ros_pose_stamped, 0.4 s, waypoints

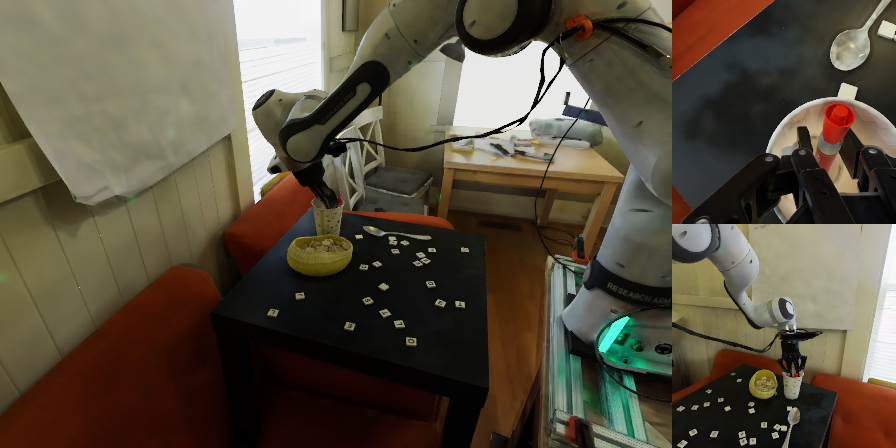R 637 -132 91, -27 -42 -86, -84 55 0, 27. Camera 206 666 520, 41 -78 -47, -88 -47 1
pose: {position: {x: 0.6365, y: -0.1324, z: 0.0906}, orientation: {x: 0.460, y: -0.849, z: 0.124, w: 0.229}}
gripper: {position: 0.0270}

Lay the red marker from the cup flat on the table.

pose: {position: {x: 0.6344, y: -0.1294, z: 0.0934}, orientation: {x: 0.461, y: -0.849, z: 0.123, w: 0.228}}
